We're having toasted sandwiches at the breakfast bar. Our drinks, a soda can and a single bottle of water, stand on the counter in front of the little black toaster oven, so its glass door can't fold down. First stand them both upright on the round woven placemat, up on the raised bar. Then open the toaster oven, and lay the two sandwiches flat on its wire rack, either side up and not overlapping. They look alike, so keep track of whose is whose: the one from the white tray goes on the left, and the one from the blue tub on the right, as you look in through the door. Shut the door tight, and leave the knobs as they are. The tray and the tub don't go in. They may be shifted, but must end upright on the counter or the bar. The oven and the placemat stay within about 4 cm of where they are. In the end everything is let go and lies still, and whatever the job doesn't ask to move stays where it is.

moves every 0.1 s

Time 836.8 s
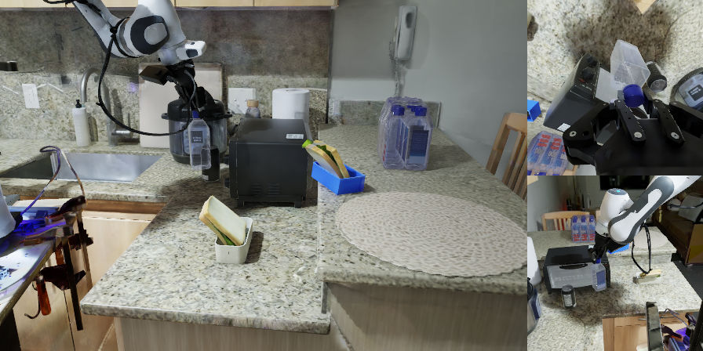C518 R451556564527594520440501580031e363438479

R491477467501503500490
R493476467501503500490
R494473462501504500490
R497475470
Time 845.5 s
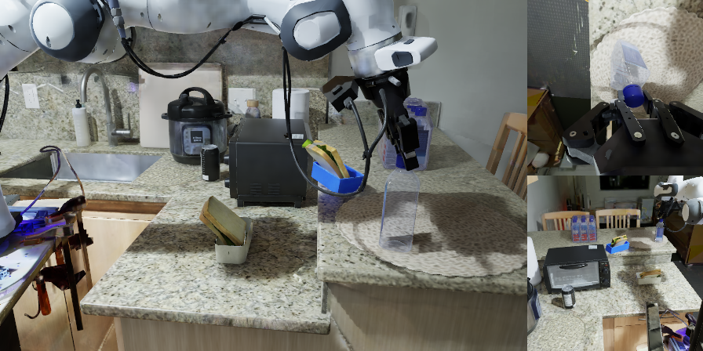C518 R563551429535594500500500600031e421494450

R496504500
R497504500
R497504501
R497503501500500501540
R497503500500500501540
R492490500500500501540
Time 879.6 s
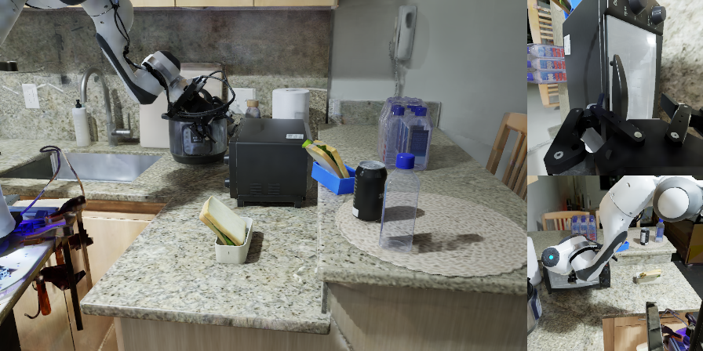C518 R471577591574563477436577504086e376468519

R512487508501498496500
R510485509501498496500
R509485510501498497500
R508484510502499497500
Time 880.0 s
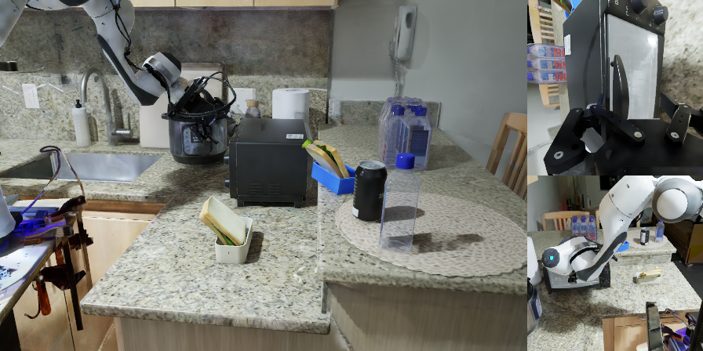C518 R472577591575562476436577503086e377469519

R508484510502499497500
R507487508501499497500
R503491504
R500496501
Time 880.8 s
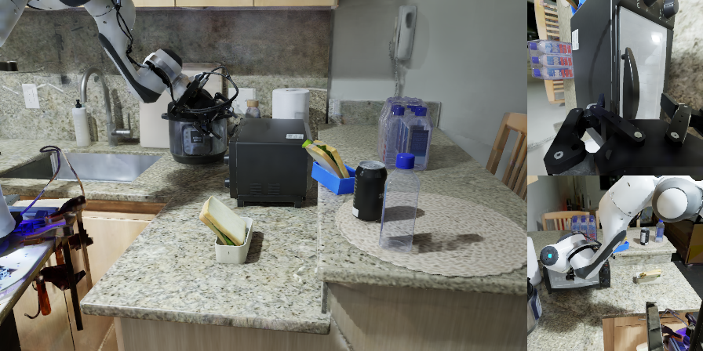C518 R474574594577561478438579503086e377469519

hold
hold
R500499499501500500460
R499499500501500500460
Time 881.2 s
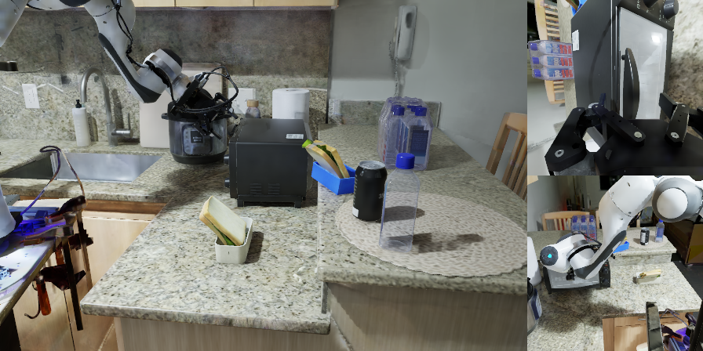C518 R474574593577560478439579503078e377469519

R499499500501500500460
R499500500501500500460
R499500500501500500460
R499500500501500500460
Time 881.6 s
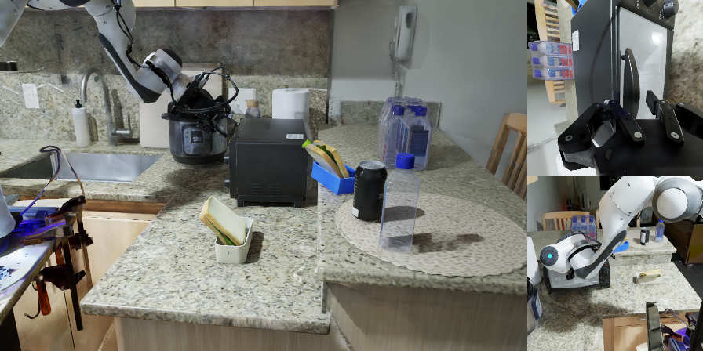C518 R474574593577560478439579503042e377469519

R499500500500500500460
R499500500500500500463
R499500500500500501472
R498501500500500501474
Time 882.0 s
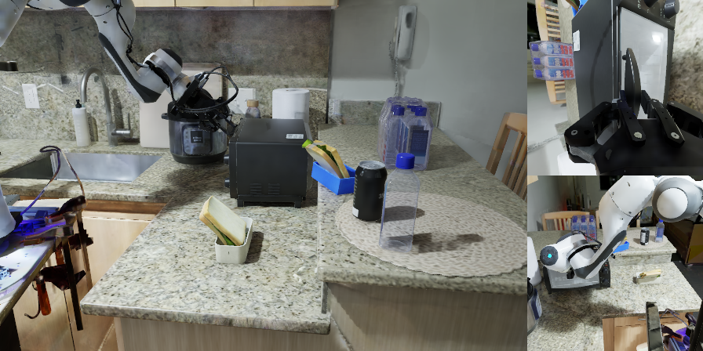C518 R474574593577560478439579503026e377469519

R498501500500500501474
R498501500500500501474
R498501500
R498501500
R498501500
R498501500
R494502500500500497490
R490503500500500494490
R485503500500500490490
R481504500499500487490
R479505500499500486490
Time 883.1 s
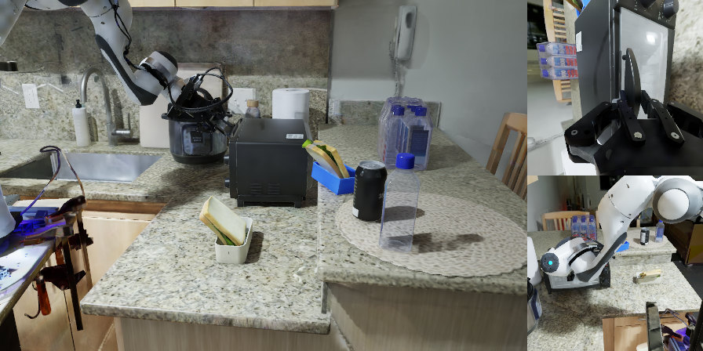C518 R471574594581554478445583503026e375469520

R480505500499500485490
R480506500499501485490
R481506500499501484490
R482506500499501484490
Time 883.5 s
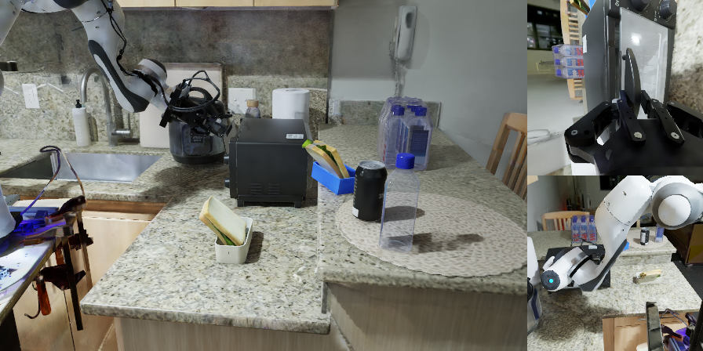C518 R466575594587543477456590503026e370470523

R483506500499500484490
R488505500499500488490
R490504500499500488490
R492504500499500488490
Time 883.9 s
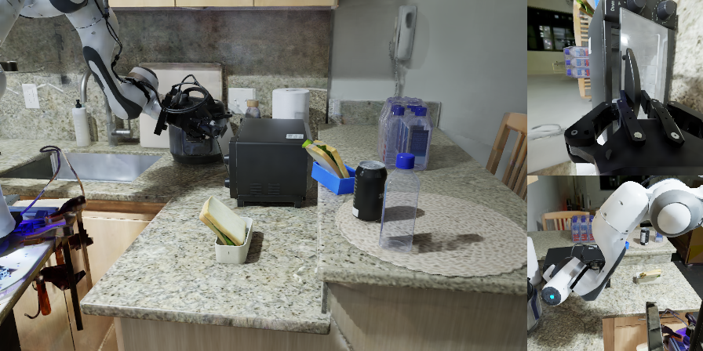C518 R462577594591534477465594502026e367473527

R493504500499500488490
R493504500499500488490
R493503500499500487490
R494503500499500487490
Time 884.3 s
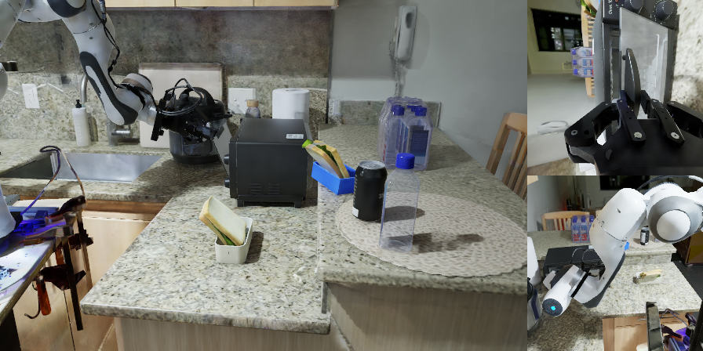C518 R460578594594527477473596502026e365476529

R496502500499500489490
R499500500499501491490
R502499499499501494490
R503498499499501495490
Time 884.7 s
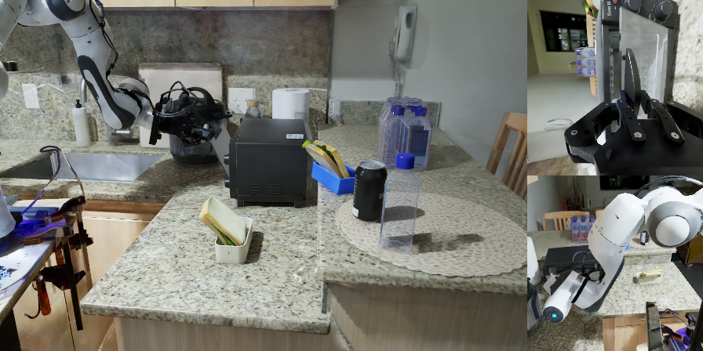C518 R458579594595523477477597502026e363477531

R503498499499501495490
R503498499499501495490
R503498499499501495490
R503498499499500496490
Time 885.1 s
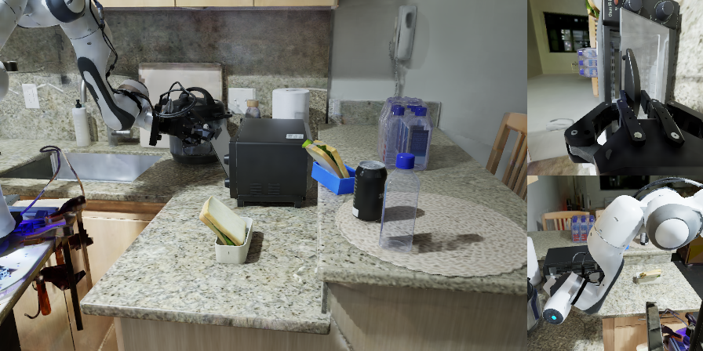C518 R458579594595520477479598501026e363479531

R503498500
R504498500
R504498500
R504498500
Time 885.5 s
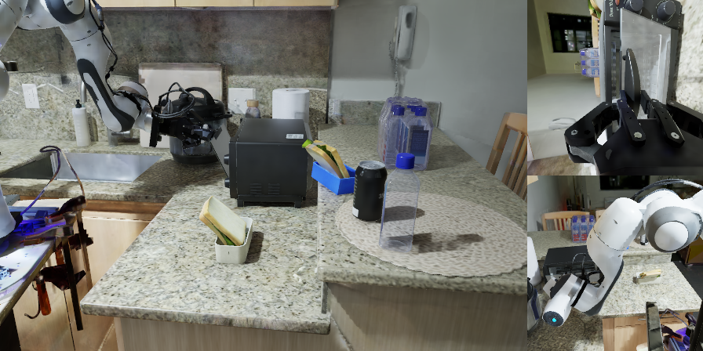C518 R458579594595519477481598501026e362479532

R504498500
R504498500500500500536
R503498500500500500536
R502499500500500500536
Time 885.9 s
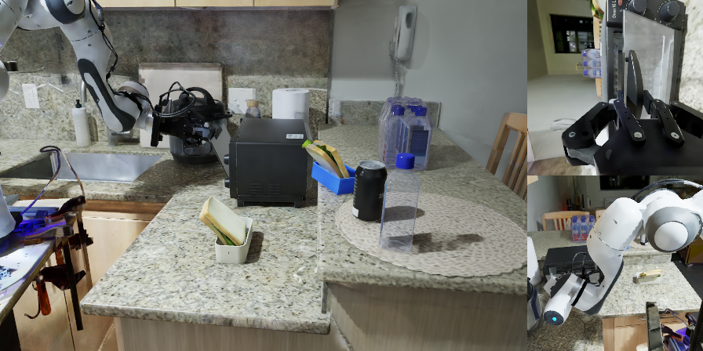C518 R460578593595517476482598501038e362479532

R499502503500499502527
R495503505501499502519
R494504505501499502511
R495503505
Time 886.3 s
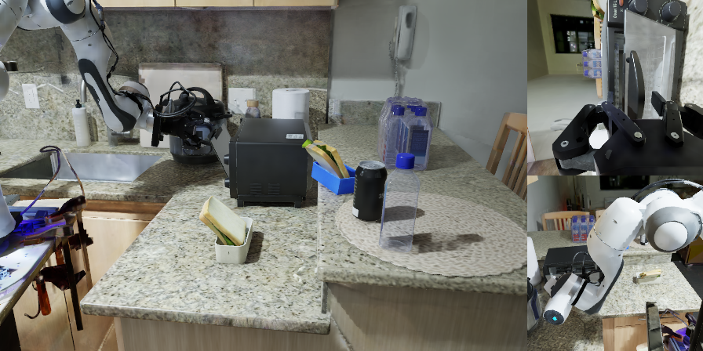C518 R460578593596517476482598501062e362479532

R496503504
R499502502
hold
hold
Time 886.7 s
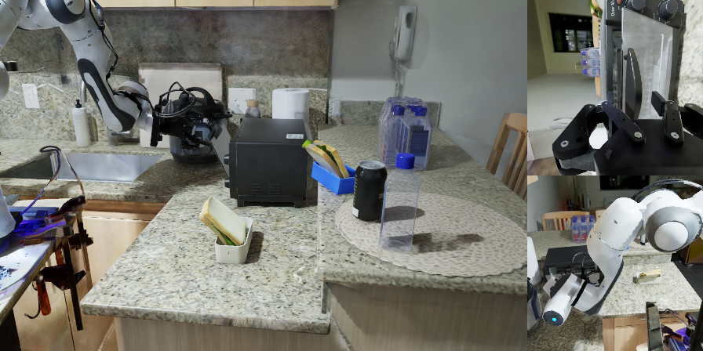C518 R459578594596518477482598501062e362479532

hold
hold
hold
R499496499500500501500
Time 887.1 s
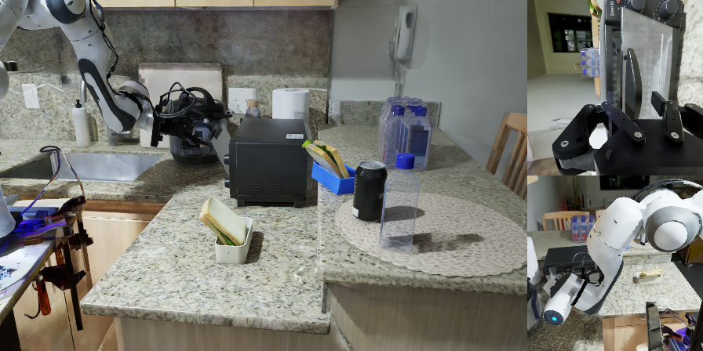C518 R459578594595519477481598501062e363479532

R497493500500500502500
R505496499500500503500
R513500498500500504500
R519504496499500506500
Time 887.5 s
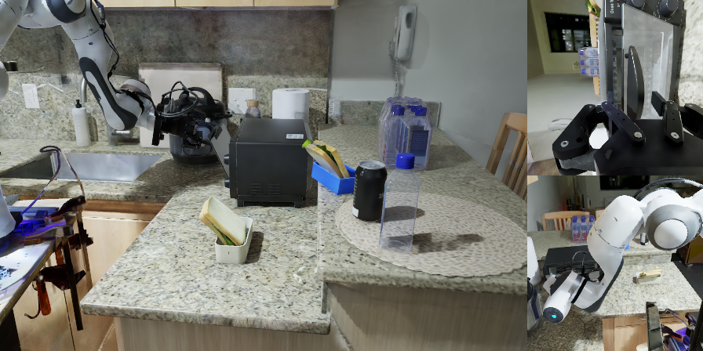C518 R461578595595521477479598503062e364479531

R523507496499500507500
R521509498498500507500
R517511499498500507500
R509513501498500507500
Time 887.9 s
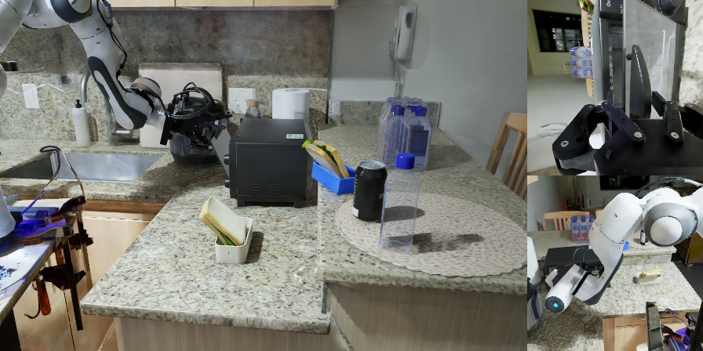C518 R468580593593527477473596503062e368479530

R502516501499500508500
R492516502499501507500
R484515501498501506500
R476515501498501506500
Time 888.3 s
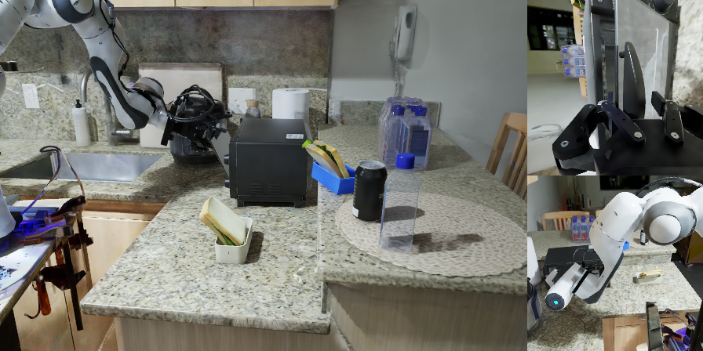C518 R467584594592533479467594503062e369479529

R471517500498501507500
R463523498498501513500
R453529498499501519500
R456528498499501519500
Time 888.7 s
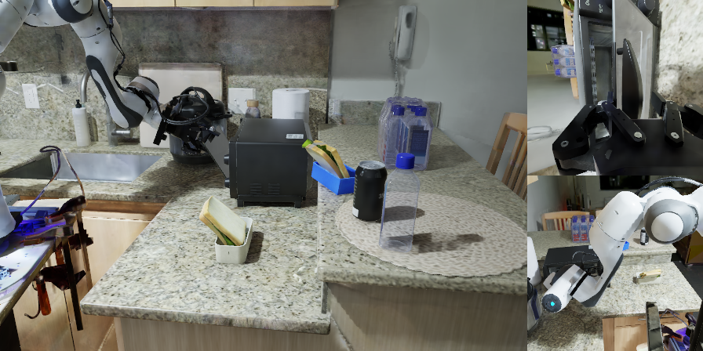C518 R459587596589541478459591504062e369478529

R455531497499500522500
R455533495499500524500
R463527494499500520500
R464526493499500521500
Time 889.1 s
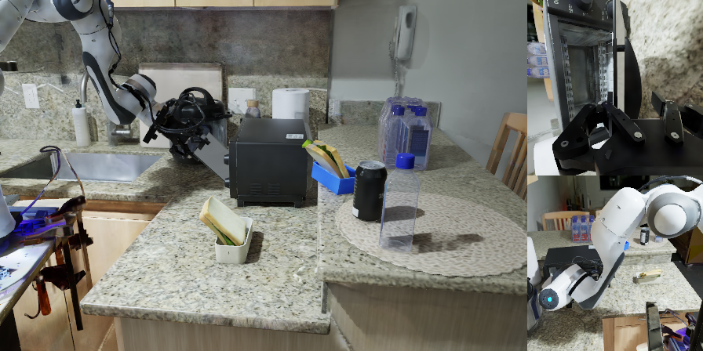C518 R450595597580557479443582504062e371476527

R464527492499500523500
R462530492500500526500
R463530492500500526500
R471524491499500520500
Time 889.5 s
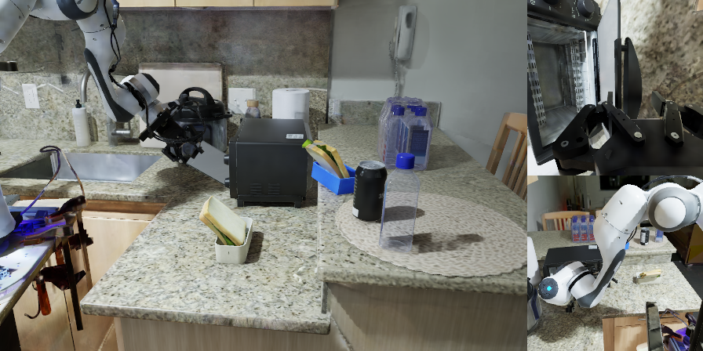C518 R442602598565573480426568506062e375475524

R475523491499500518500
R477523491498500517500
R477524491498500517500
R479523491498500515500
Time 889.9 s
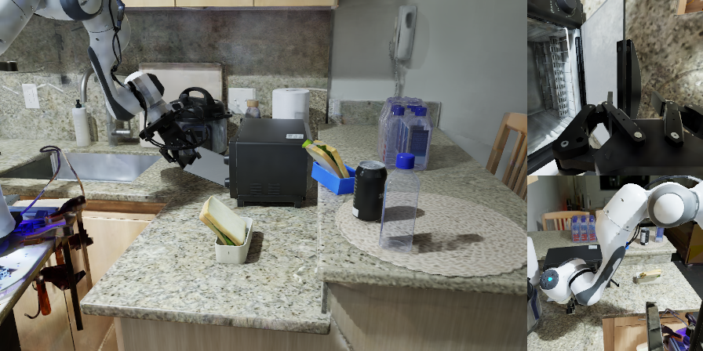C518 R439605598555582481418556506062e378475522

R481524492498501513500
R483524492498501512500
R484524492498501511500
R485523493498500511500
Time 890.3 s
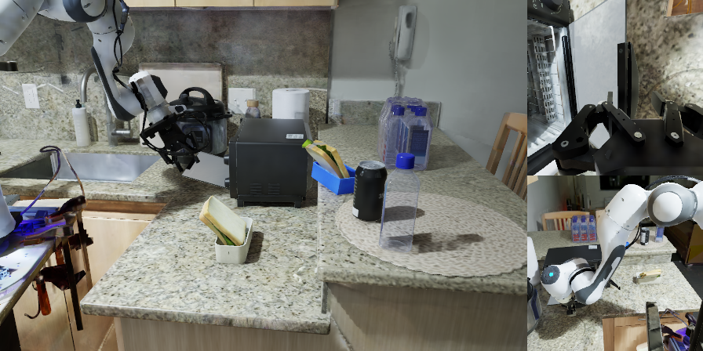C518 R437609597547586482413549506062e381475521

R487522494498500510500
R488522494498501510500
R489519495498501508500
R490517495498501506500
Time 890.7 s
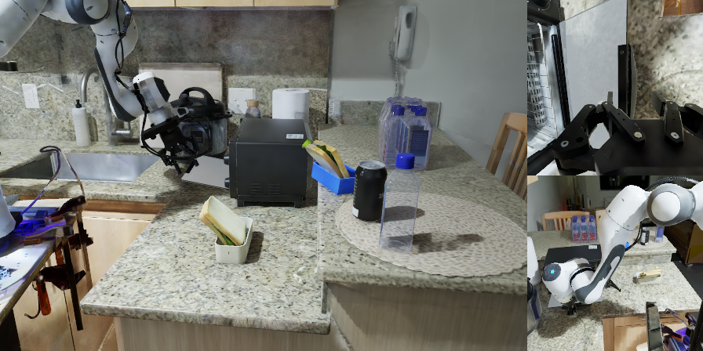C518 R436611597542589482410544506062e383476520

R491514495497501504500
R492513495497501504500
R492513496497501504500
R492513496497501504500
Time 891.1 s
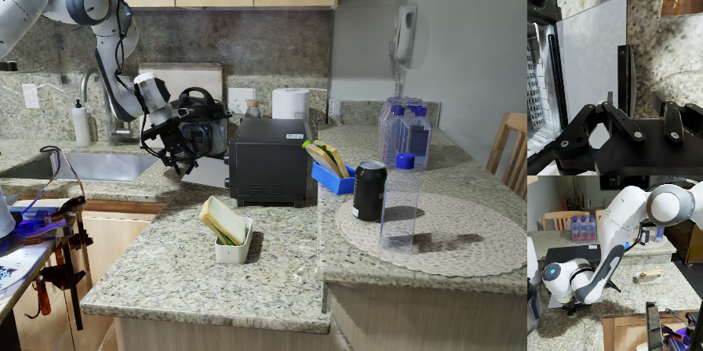C518 R435612597541590482410542506062e383477520

R493511496498500503500
R495508496
R497503497
hold
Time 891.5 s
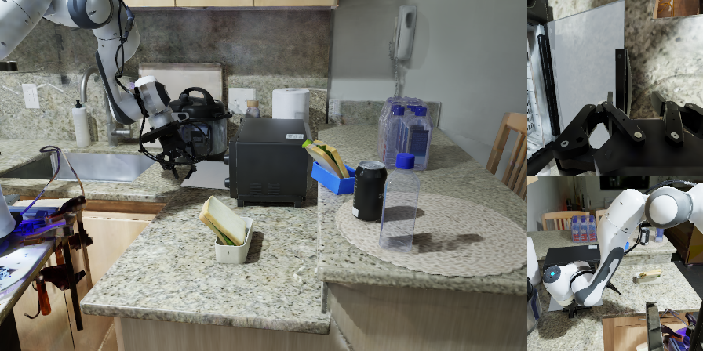C518 R433615596538590481409540506062e384478521

R500497500
R501497500
R501497500
R501497500
R501497500
R502497500
R502497500
R502497500
R502497500
R496484500
R489472500
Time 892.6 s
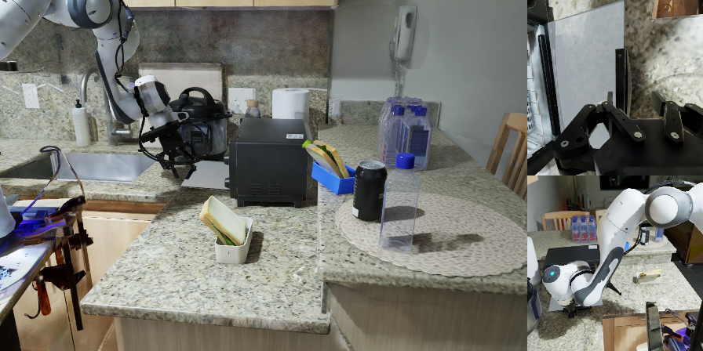C518 R433614596538590480409540506062e383477521

R487463492500500499500
R485458483500500498500
R492465466500500497500
R498475452500500497500
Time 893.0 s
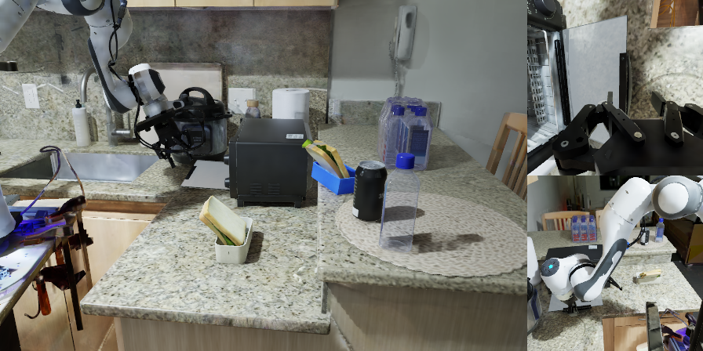C518 R431604594540589480409542505062e381470517

R502484451500500497500
R507490448501500496500
R510492449503499495500
R510492448504499495500
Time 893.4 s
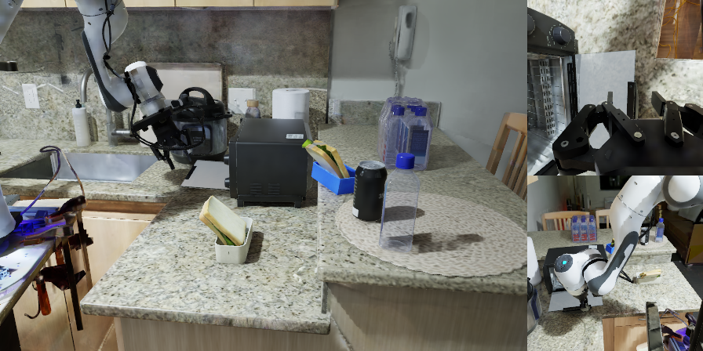C518 R434601580543588478410544503062e379463512

R506493459504499496500
R505491459504499496500
R505491458504499495500
R507490454504499495500
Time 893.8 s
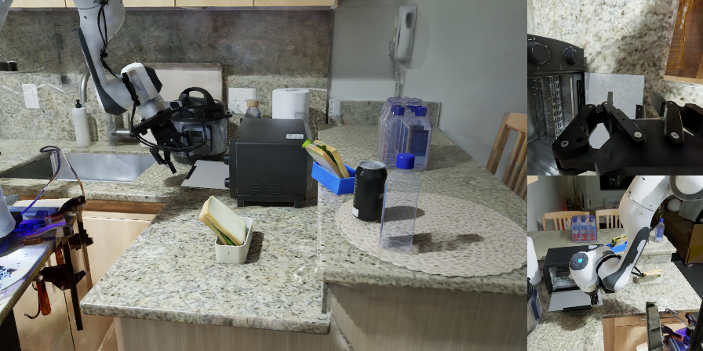C518 R437600568546586479412548502062e378458507

R504492461504499496500
R504492460505499497500
R505491459505499496500
R506491454505499496500
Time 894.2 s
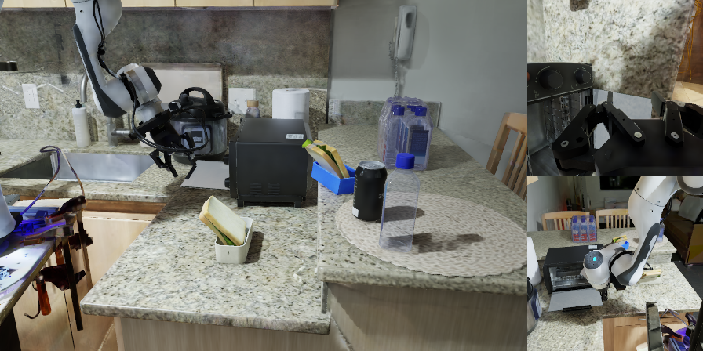C518 R440599558549585480414551502062e377454502

R503492462504499497500
R502492461504499498500
R502491460504499497500
R504491456505499497500
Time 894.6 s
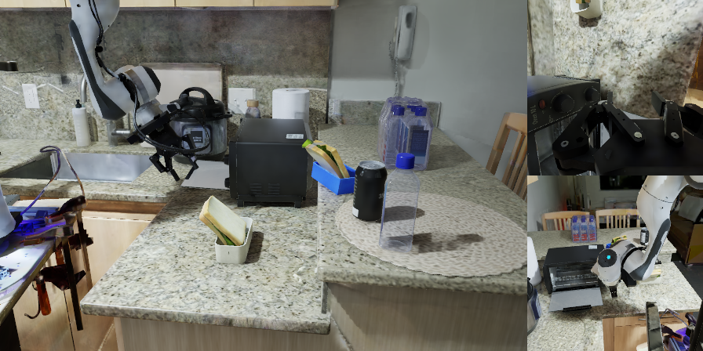C518 R444597545553582480416554501062e376450497

R501493464505499498500
R501493463505499498500
R502492461505499497500
R503492457505498497500
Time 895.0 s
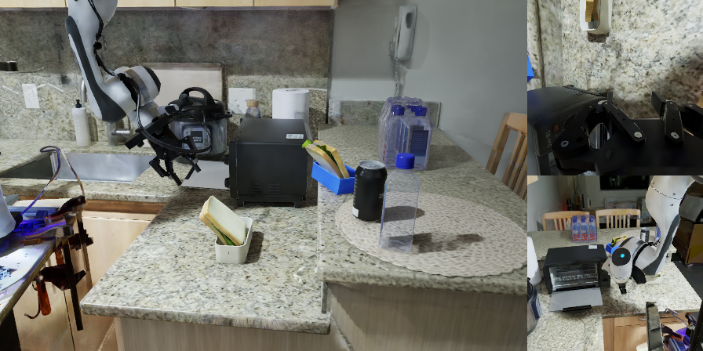C518 R448596533557580482418558500062e375448492

R500493465504499498500
R500493463504499499500
R500492462505499498500
R502492457505499498500
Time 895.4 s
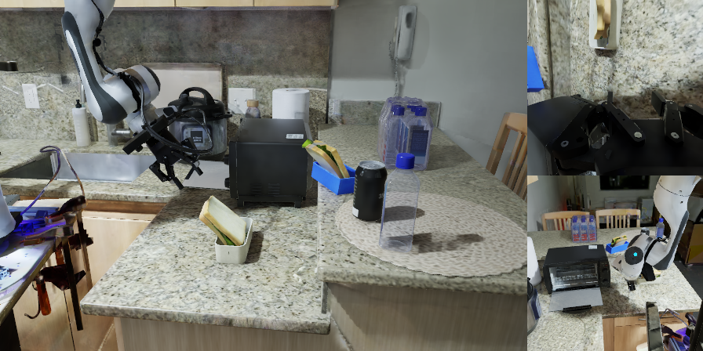C518 R451594522560578483421561500062e375445488

R499494465505499499500
R499494463505499499500
R499493463505499499500
R500493458505499499500
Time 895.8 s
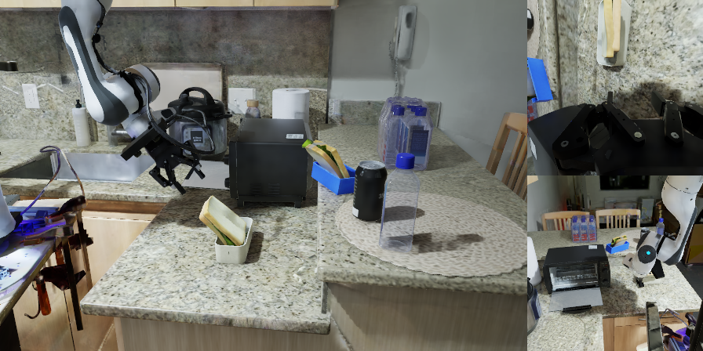C518 R454593510563576484423564499062e375444483

R498494466504499500500
R498494464504499500500
R499494463504499499500
R499494460505499499500
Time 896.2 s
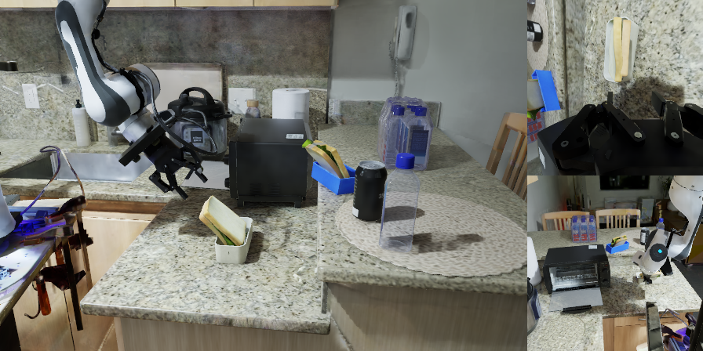C518 R457591499566574485425566498062e375443479

R497495465505500500500
R496495469504500500500
R495495474504499500500
R494496478504499500500
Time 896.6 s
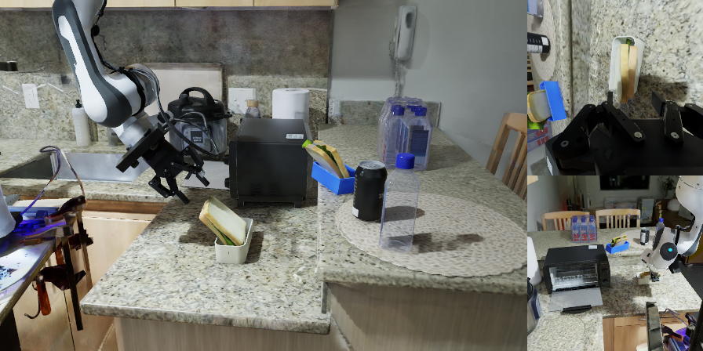C518 R460590489568572486427568498062e375442476

R494497480504499501500
R493498482504500501500
R492498485504500501500
R491498487504500502500
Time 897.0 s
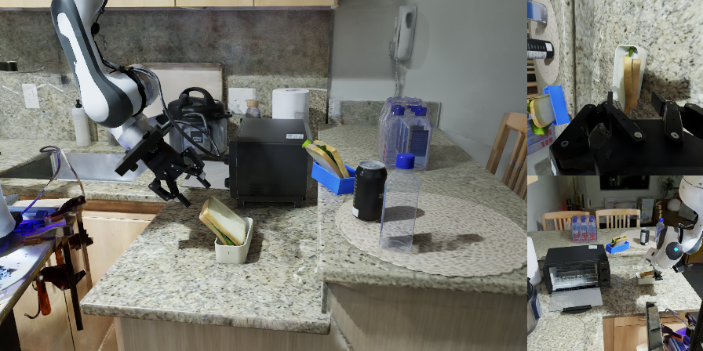C518 R461589484569571487428570499062e375442474

R491498489503500502500
R491498489503500502500
R491498489503500502500
R490499491504500502500
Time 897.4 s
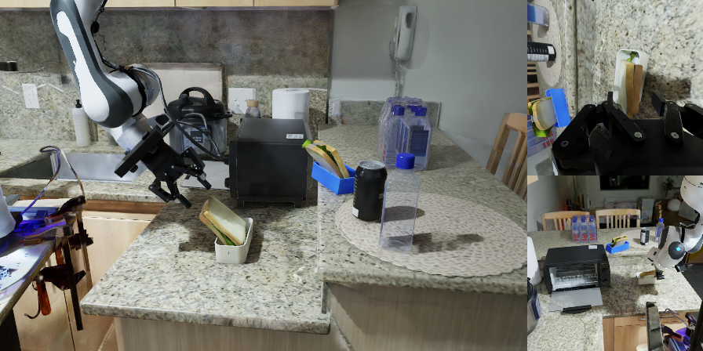C518 R462589482570571487429570498062e375441473

R490499493504500502500
R489499495503500502500
R488499497503500502500
R488499497503500503500
